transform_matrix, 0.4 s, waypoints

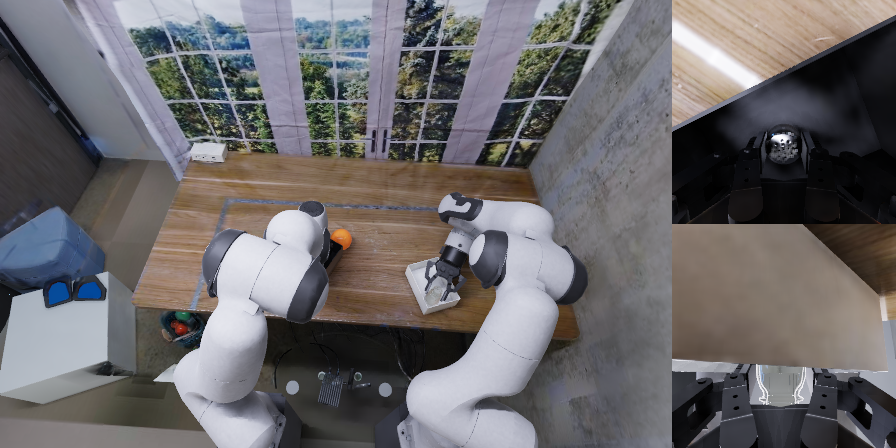R 388 -287 62, -79 41 -45, -45 -89 -1, 43. L 488 113 27, 0 -1 -100, 56 -83 0, 31. Camera -91 20 1156, 55 3 -83, 6 -100 1
right matrix: 0.410 -0.454 -0.791 0.388 -0.198 -0.891 0.408 -0.287 -0.890 -0.011 -0.455 0.062; gripper: 0.043
left matrix: 0.826 0.564 -0.003 0.488 0.564 -0.826 -0.005 0.113 -0.006 0.003 -1.000 0.027; gripper: 0.031

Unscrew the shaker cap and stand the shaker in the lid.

right matrix: 0.431 -0.436 -0.790 0.391 -0.212 -0.900 0.381 -0.288 -0.877 0.003 -0.480 0.060; gripper: 0.056
left matrix: 0.826 0.563 -0.003 0.495 0.563 -0.826 0.002 0.110 -0.001 -0.003 -1.000 0.026; gripper: 0.050
